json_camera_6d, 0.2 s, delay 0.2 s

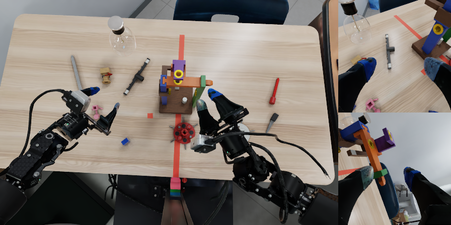R 87 -38 527, -49 -85 20, 36 -41 -84, 45. L -177 -45 624, 57 -62 54, 79 60 -14, 71. Camera 762, 0 -22 -98
{"right": {"position": [0.087, -0.038, 0.527], "rotation": [-0.794, 0.336, -0.507, 0.364, -0.405, -0.838], "gripper": 0.045}, "left": {"position": [-0.177, -0.045, 0.624], "rotation": [0.234, -0.504, -0.831, 0.790, 0.597, -0.139], "gripper": 0.071}}

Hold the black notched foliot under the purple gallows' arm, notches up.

{"right": {"position": [0.149, -0.024, 0.536], "rotation": [-0.535, 0.117, -0.837, 0.679, -0.531, -0.508], "gripper": 0.070}, "left": {"position": [-0.153, -0.085, 0.706], "rotation": [0.407, -0.752, -0.519, 0.837, 0.535, -0.117], "gripper": 0.041}}
